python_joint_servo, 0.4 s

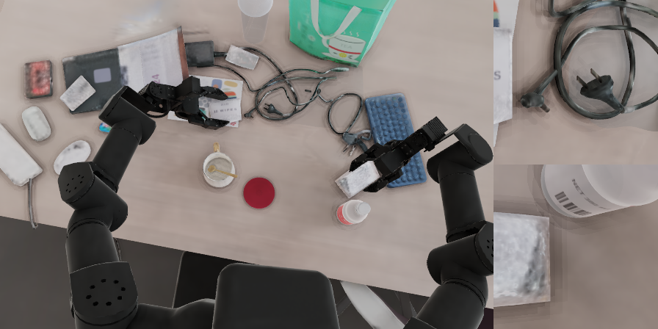R joints -51 -37 58 -43 3 -48 91, 409 -236 27, -37 36 -86, 70 72 0, 59. L joints -44 32 -51 -42 20 -10 -61, 540 172 14, 19 -78 -60, -97 -25 1, 74. Camera 154 42 1155, 20 4 -98, 18 -98 0
right.servo_j([-0.885, -0.638, 1.006, -0.749, 0.049, -0.835, 1.590])
right.gripper.move(0.059)
left.servo_j([-0.767, 0.551, -0.898, -0.740, 0.348, -0.174, -1.067])
left.gripper.move(0.074)

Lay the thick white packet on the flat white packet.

right.servo_j([-0.865, -0.715, 1.062, -1.166, -0.046, -0.294, 1.436])
right.gripper.move(0.052)
left.servo_j([-0.783, 0.538, -0.899, -0.709, 0.342, -0.196, -1.075])
left.gripper.move(0.092)
